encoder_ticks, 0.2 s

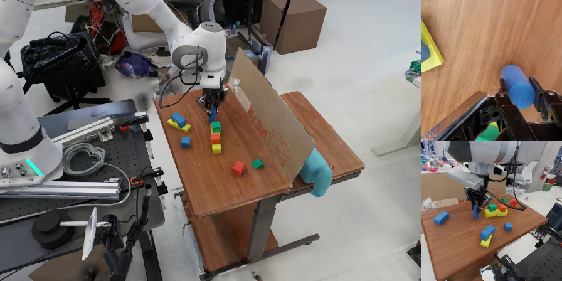R joints 30 42 -20 -110 23 149 65, 603 105 52, 0 0 -100, 94 35 0, 30. Camera 346 -739 837, 19 65 -73, 96 -29 -1
2390,2521,1818,794,2311,3746,2784,30

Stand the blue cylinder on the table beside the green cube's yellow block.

2387,2528,1822,798,2312,3749,2783,60
